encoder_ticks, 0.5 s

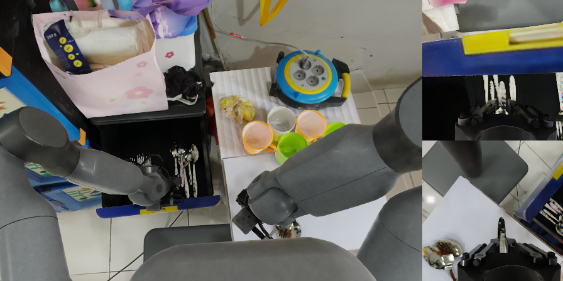R joints 75 74 -128 141 52 -23 -12, 244 -127 64, 8 4 -100, 73 68 9, 13. L joints 153 72 -56 -99 28 18 18, 396 84 -155, 27 -23 -94, 8 97 -22, 23. Camera 102 -17 976, 36 -2 -93, -6 -100 0
2902,2893,594,3649,2644,1787,1909,13,3792,2868,1407,924,2367,2252,2249,23

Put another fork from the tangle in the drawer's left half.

2881,2914,637,3638,2612,1764,1880,0,3792,2868,1407,924,2367,2252,2249,24
